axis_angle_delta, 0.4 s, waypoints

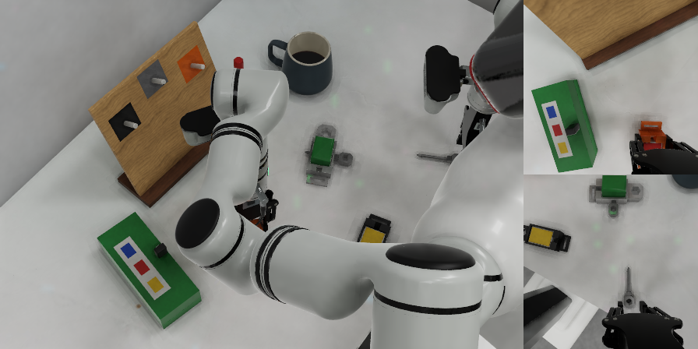R 142 -238 45, 0 0 -100, 54 -84 -1, 32. L 309 111 50, -11 12 -99, -42 -91 -6, 42. Camera -31 463 1079, 33 -37 -87, -75 -66 0

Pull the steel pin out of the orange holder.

right position: 0.0 0.0 0.0; rotation: -0.15 -0.27 0.95 0.1; gripper: 3.3
left position: -1.0 -0.7 -0.4; rotation: 0.03 0.18 -0.98 13.5; gripper: 3.0
